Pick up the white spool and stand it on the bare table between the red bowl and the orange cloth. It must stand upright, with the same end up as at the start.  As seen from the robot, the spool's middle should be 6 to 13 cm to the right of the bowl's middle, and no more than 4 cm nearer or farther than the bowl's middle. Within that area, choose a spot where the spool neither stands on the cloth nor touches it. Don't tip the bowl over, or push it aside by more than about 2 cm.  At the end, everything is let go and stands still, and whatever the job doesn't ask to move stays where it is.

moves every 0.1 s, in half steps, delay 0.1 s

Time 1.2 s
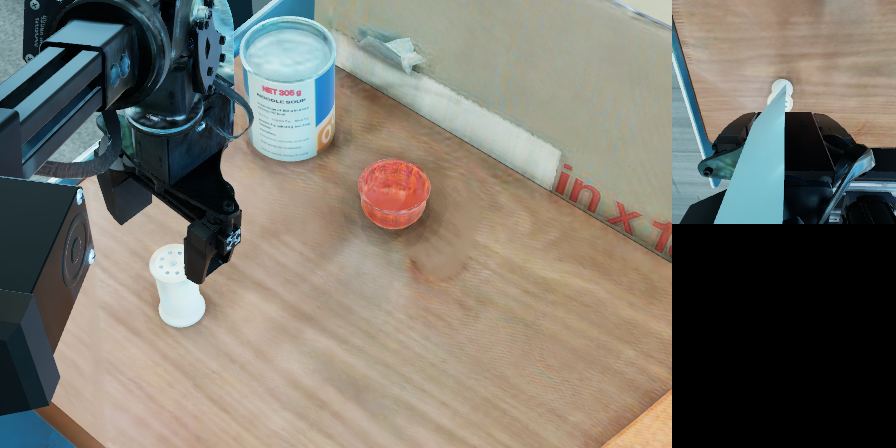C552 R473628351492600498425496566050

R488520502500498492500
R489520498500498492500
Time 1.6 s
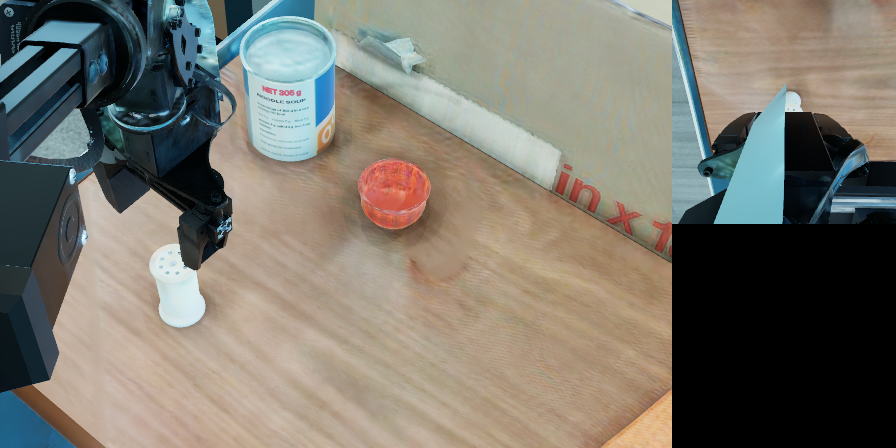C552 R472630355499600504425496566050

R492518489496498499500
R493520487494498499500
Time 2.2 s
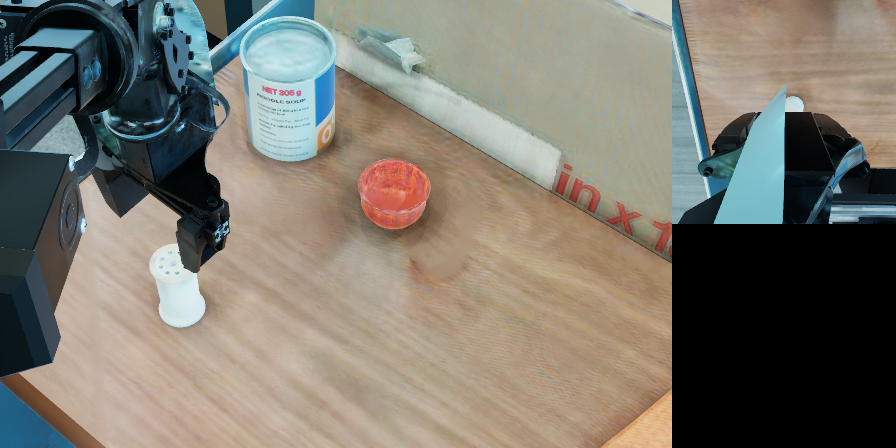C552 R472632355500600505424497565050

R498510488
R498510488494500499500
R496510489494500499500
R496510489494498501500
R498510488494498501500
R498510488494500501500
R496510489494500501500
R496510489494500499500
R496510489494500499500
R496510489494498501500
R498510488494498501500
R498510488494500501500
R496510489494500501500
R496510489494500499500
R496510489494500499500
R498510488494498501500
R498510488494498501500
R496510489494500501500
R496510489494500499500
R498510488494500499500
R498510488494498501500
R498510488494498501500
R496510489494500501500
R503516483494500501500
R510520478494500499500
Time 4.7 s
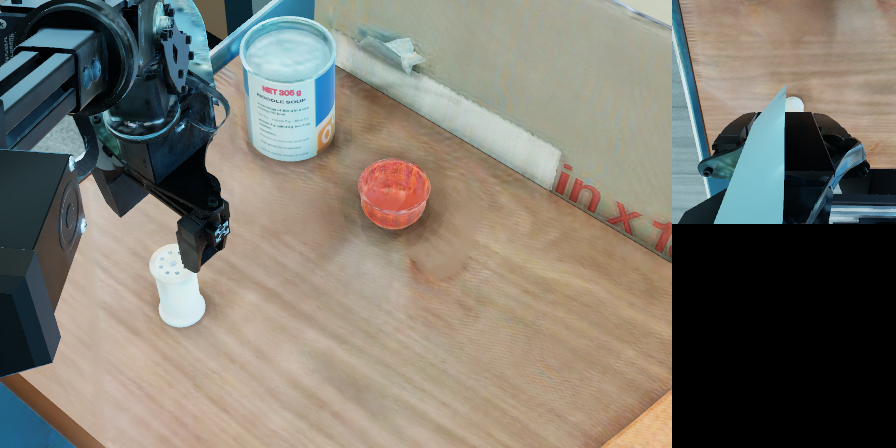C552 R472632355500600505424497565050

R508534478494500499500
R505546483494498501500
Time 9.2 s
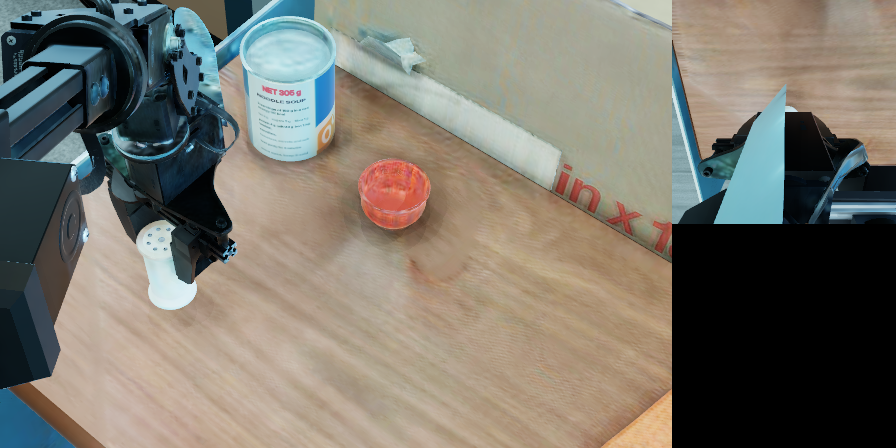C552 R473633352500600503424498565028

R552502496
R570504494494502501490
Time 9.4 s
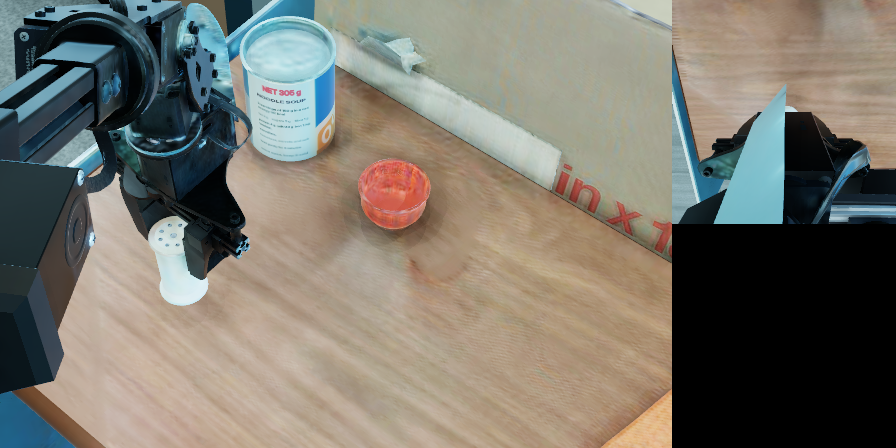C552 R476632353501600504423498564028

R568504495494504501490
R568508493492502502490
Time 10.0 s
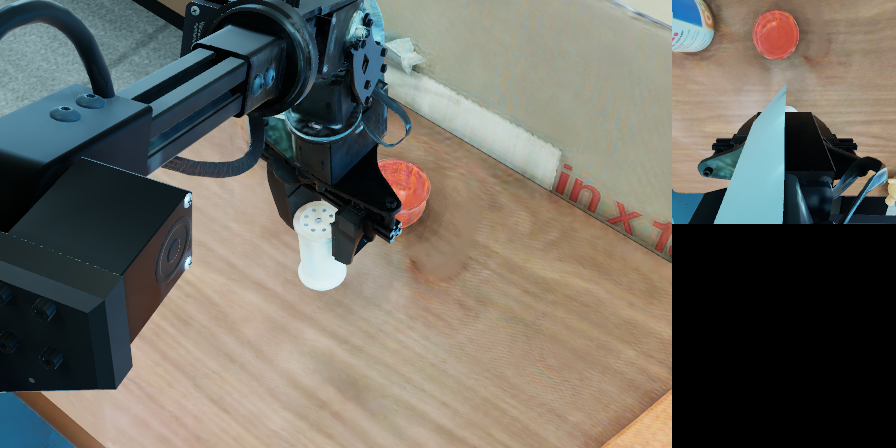C552 R497631354502600504424499565028

R558508495495498503490
R571508496495502503490
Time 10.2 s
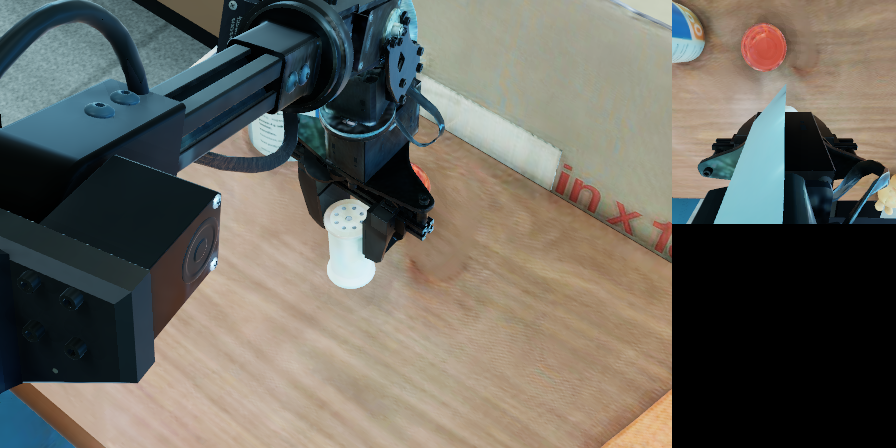C552 R502631355502600504423499564028

R549510492495504503490
R546512493495502503490
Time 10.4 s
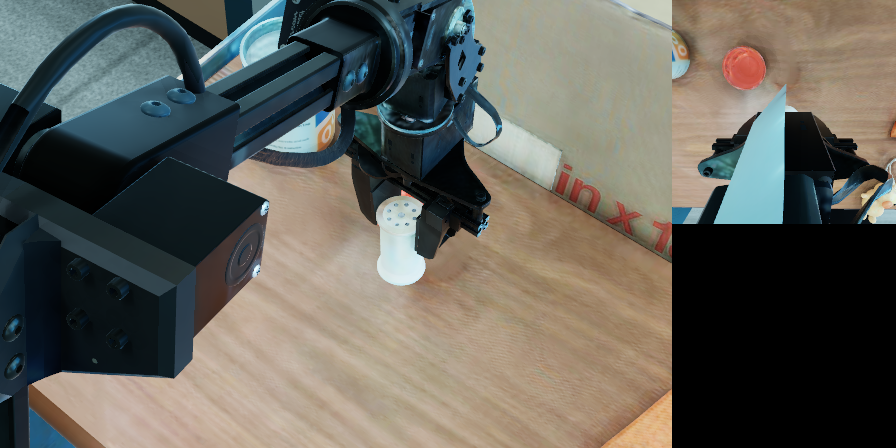C552 R509631355502600504424499565028

R556512495493498504490
R569512497495500503490
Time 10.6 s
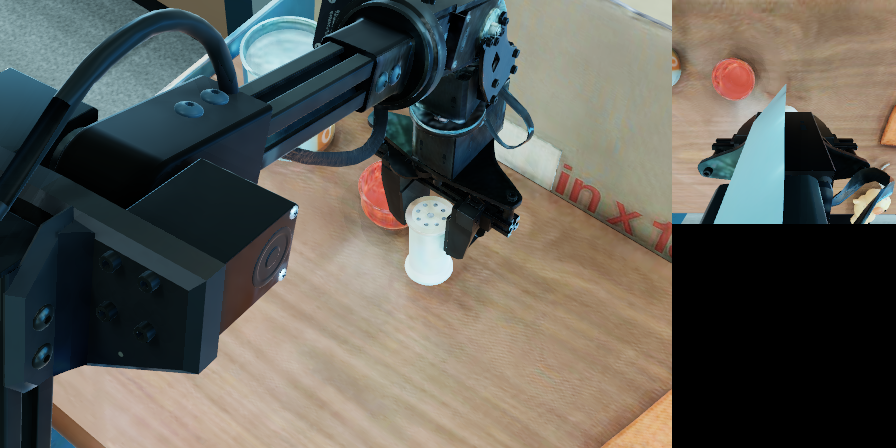C552 R514631355503600504424499565028

R560532492495502503490
R545550491495502505490
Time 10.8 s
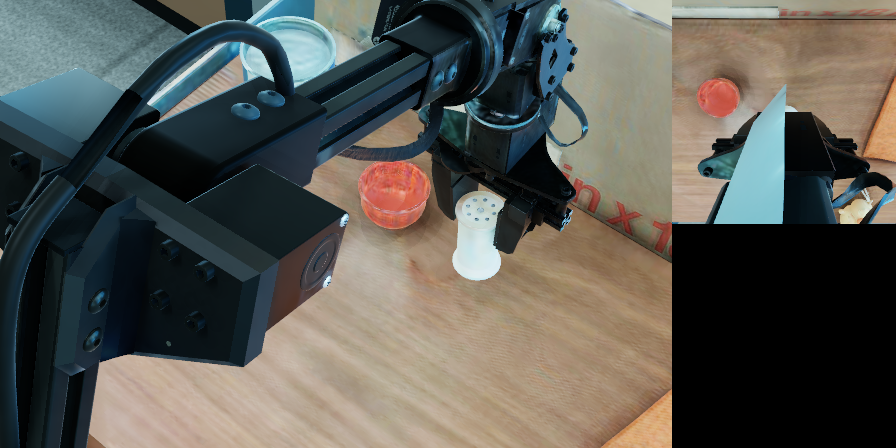C552 R521632356503600504424500565028

R521554492493500505490
R507550495495500503490
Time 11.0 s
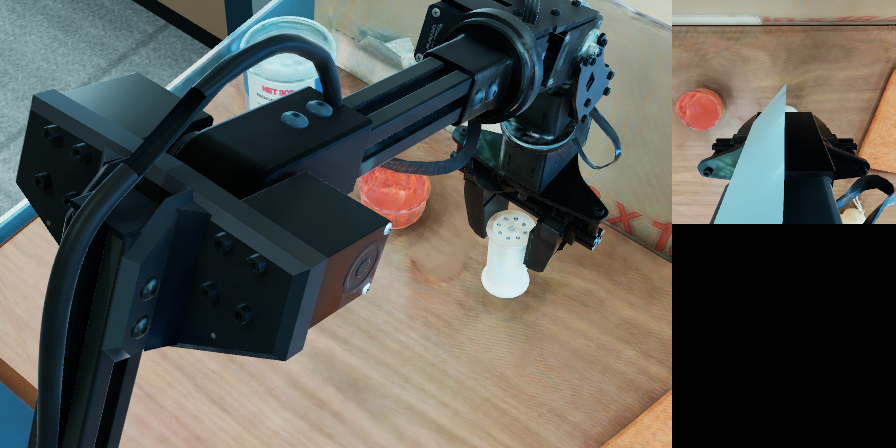C552 R525636355502600502424500565028

R497538495
R495530495
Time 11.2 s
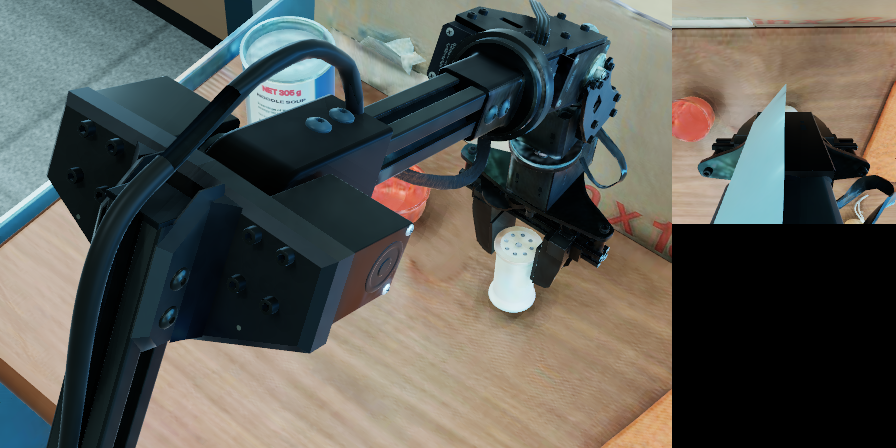C552 R526640355502600502425500566028

R493524493
R493522493
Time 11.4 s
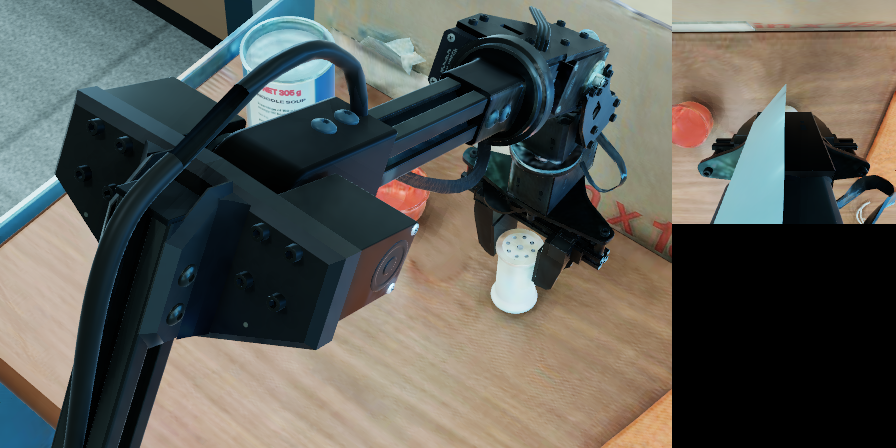C552 R526641356502600503425500566028

R493520493497498505523
R493516493496498503523
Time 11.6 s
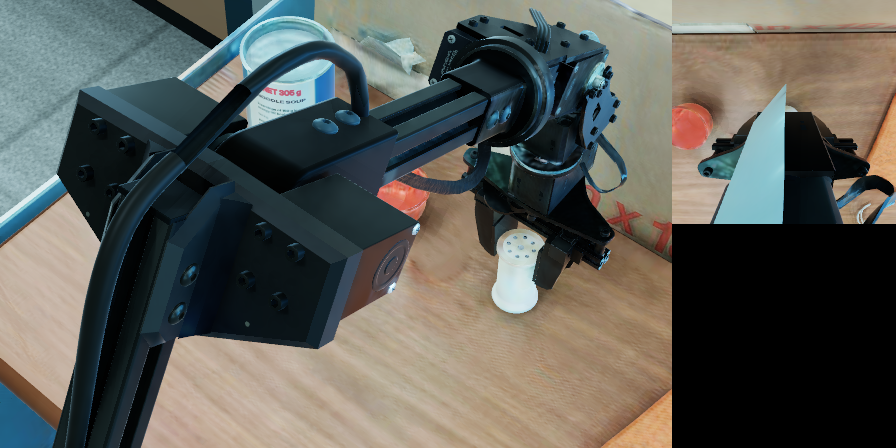C552 R526641356503600504425500566031

R493514493495500503516
R493510493495500505500
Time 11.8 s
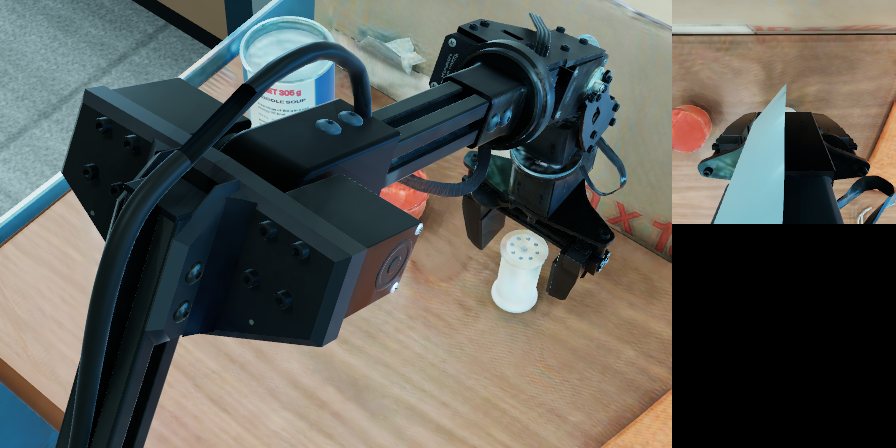C552 R527642356503600504424500565048

R495510493
R492512491495500503500
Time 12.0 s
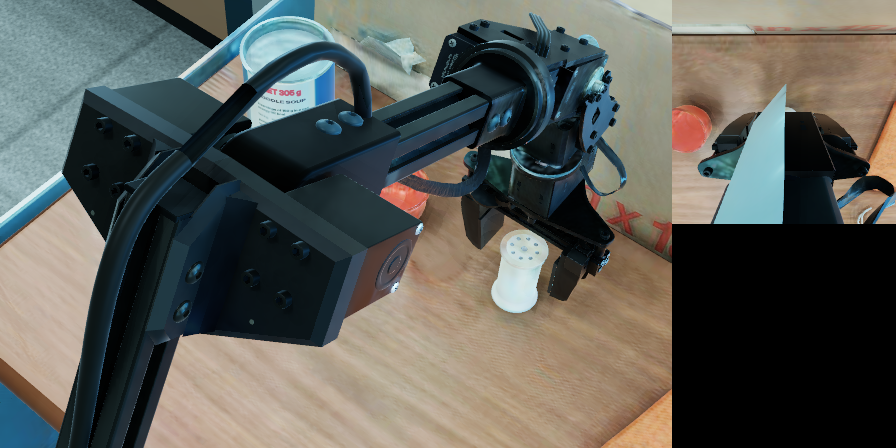C552 R527642356503600504424500565049

R492510491
R492500491495500505500
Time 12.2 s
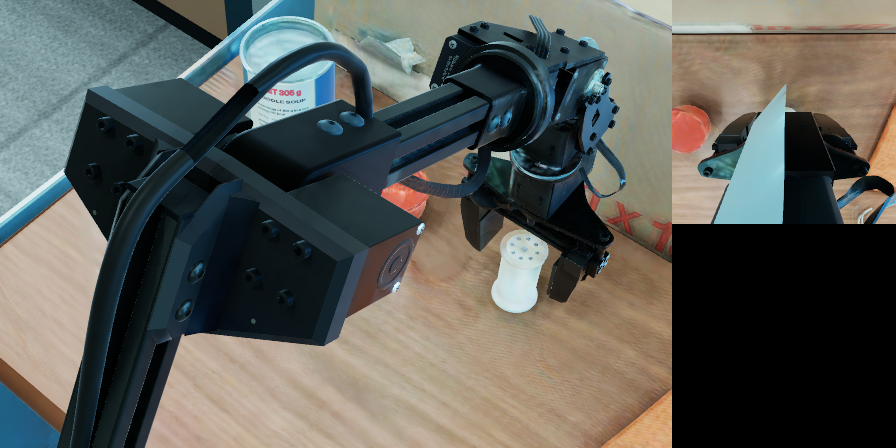C552 R527642356503600504424500565049

R492488491
R491466494
R491450494
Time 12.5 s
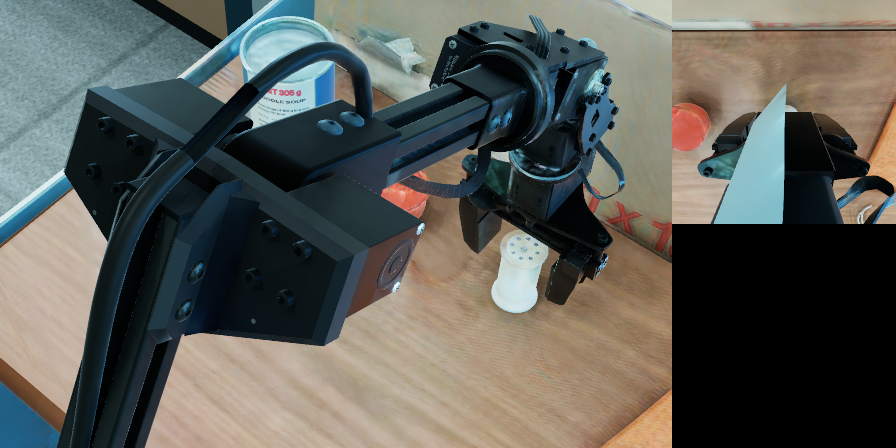C552 R526642355501600501424500565049

R493442497
R494448499
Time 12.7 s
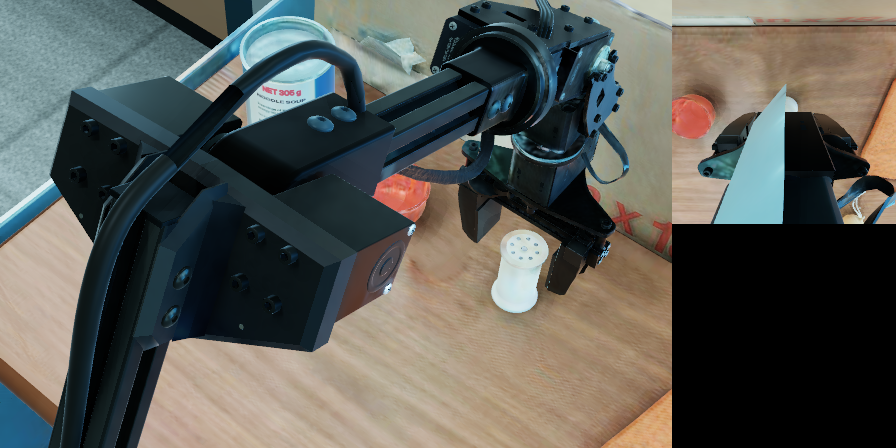C552 R526637355501600501424500565049

R491468496
R491480498
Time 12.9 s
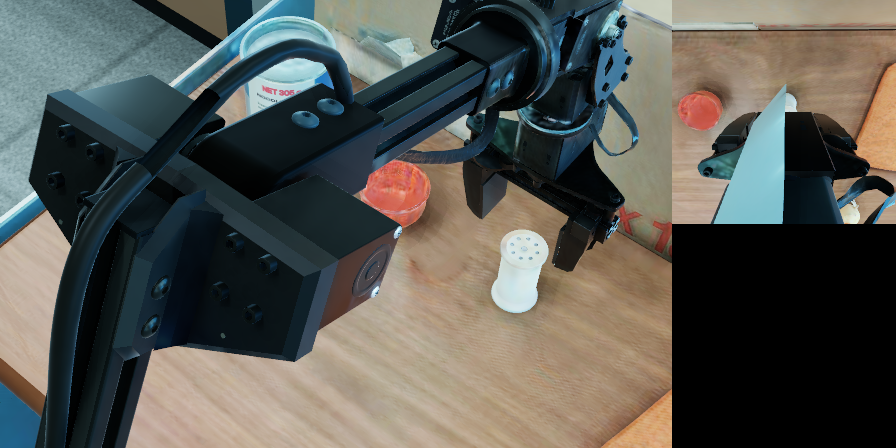C552 R526632355501600501424500565049

R491492498
R493498497
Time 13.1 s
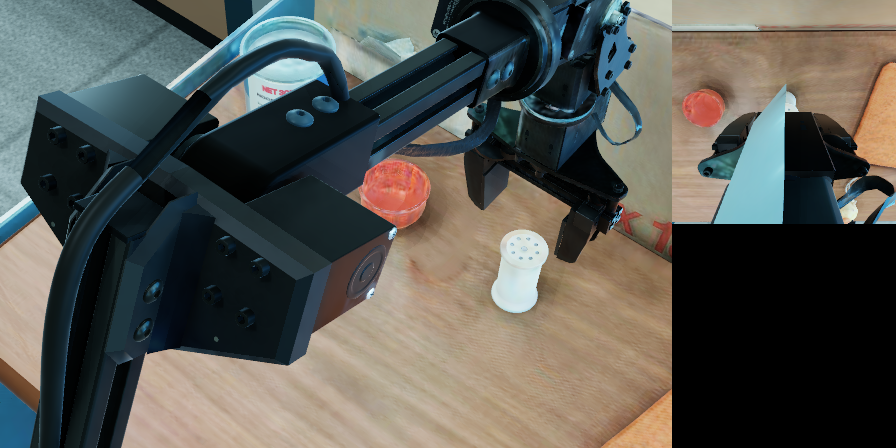C552 R526630355501600501424500565049

R491502496
R491500496
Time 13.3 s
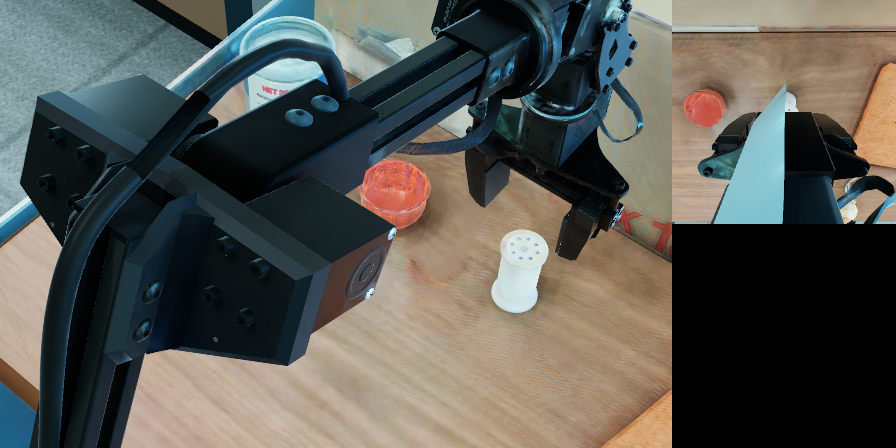C552 R526630355501600502424500565049

R491502496
R491502496
R491502496
R491502496
R491502496
R491502496
R491502496
R491502496
R491502496
R495500495
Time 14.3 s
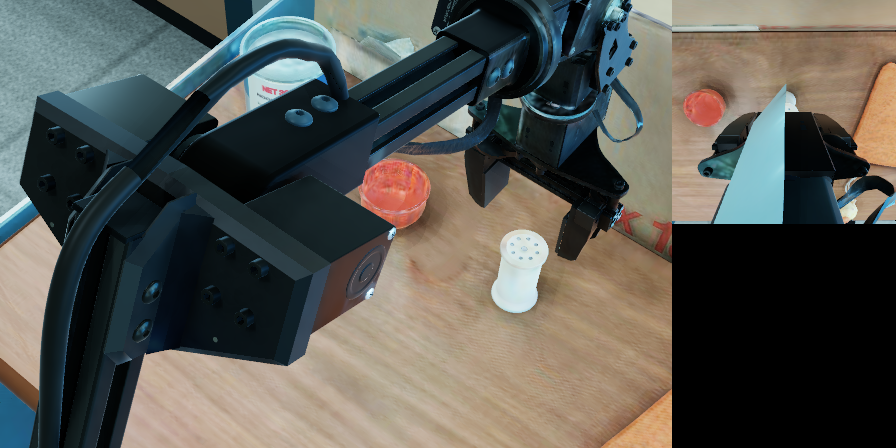C552 R526630355501600501424500565049

R497500496
hold
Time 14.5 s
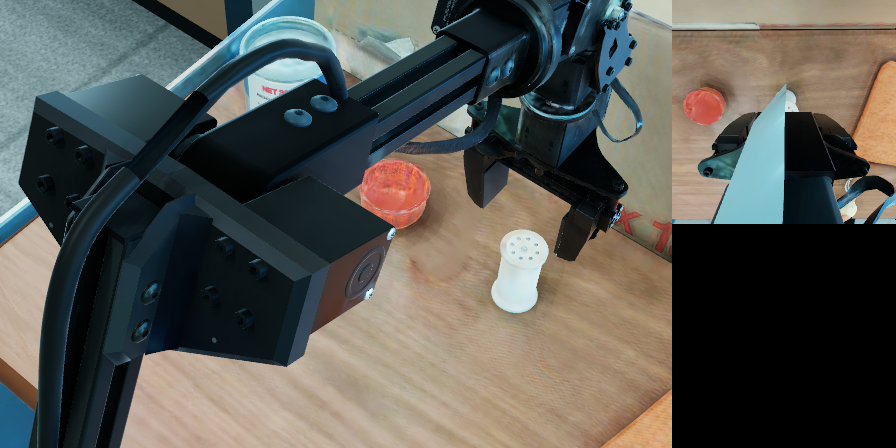C552 R526630355501600501424500565049

hold
R496502499
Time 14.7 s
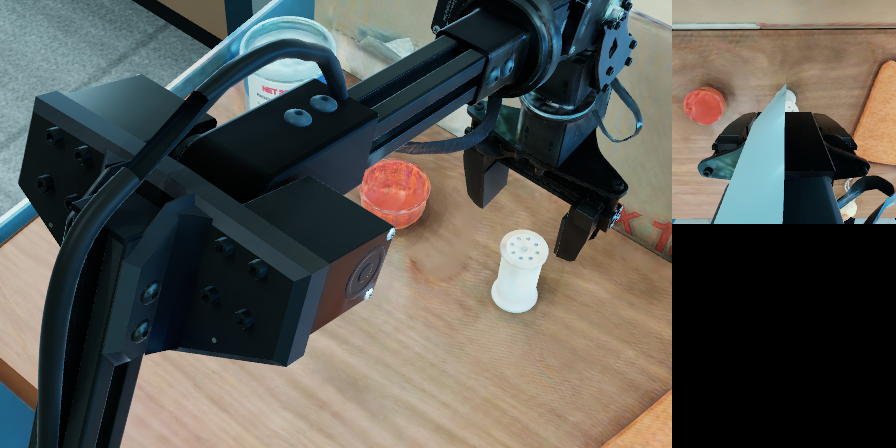C552 R526630355501600501424500565049

R496502499
hold
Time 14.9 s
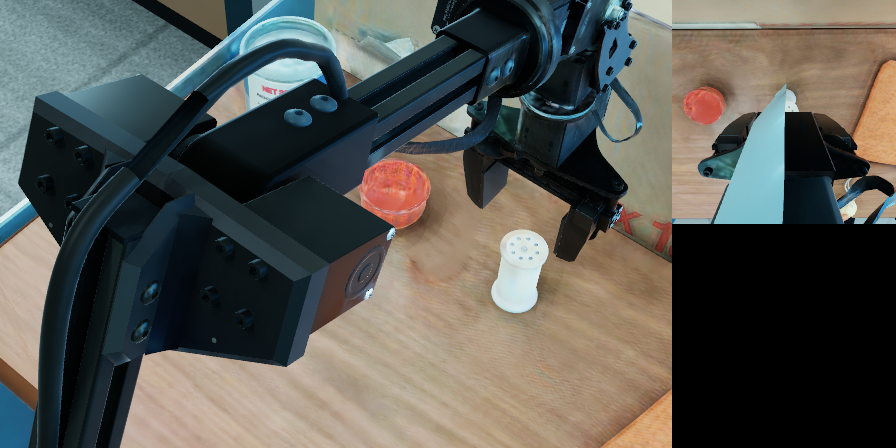C552 R525630355501600501424500565049

hold
hold
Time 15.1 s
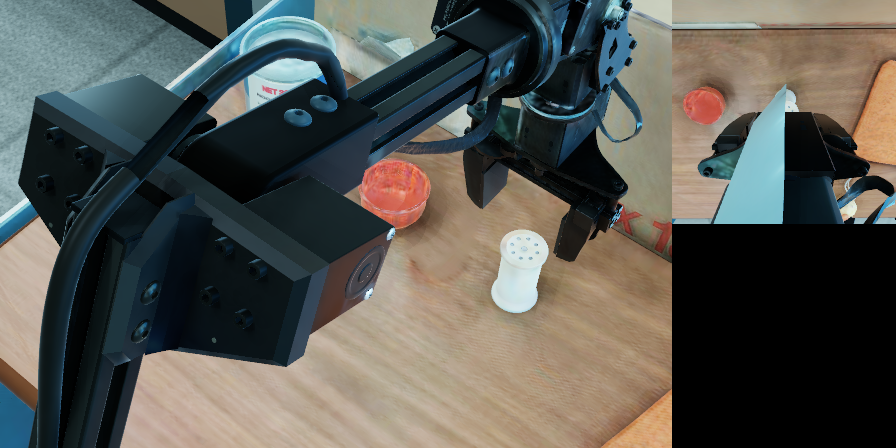C552 R525630355500600501424500565049

hold
hold
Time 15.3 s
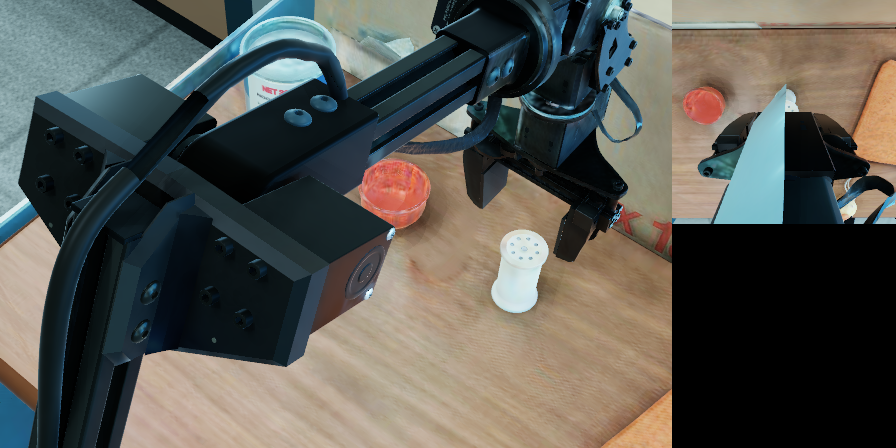C552 R525630355500600500424500565049

hold
hold
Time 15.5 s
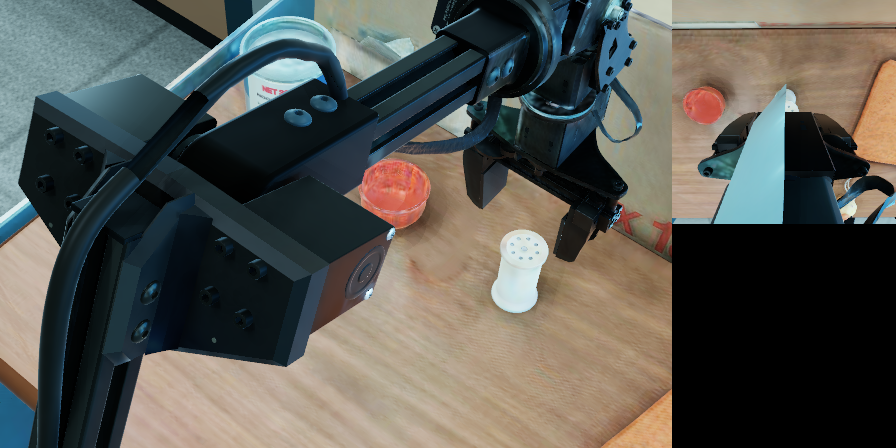C552 R525630355500600500424500565049

hold
hold
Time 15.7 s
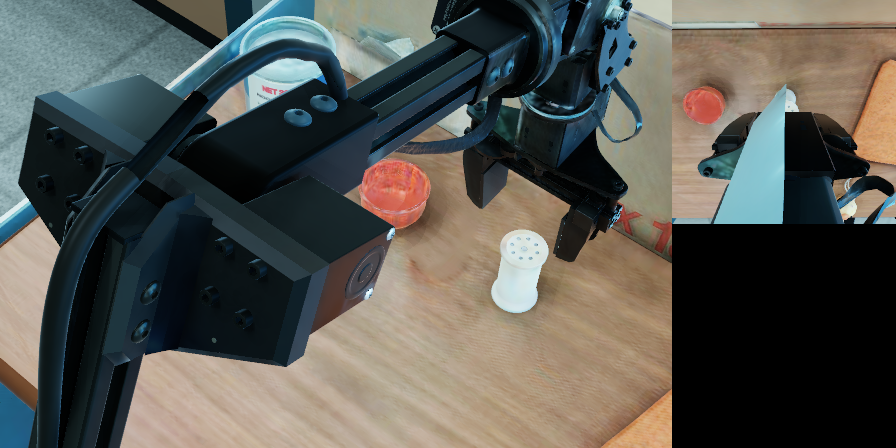C552 R525630355500600500424500565049

done
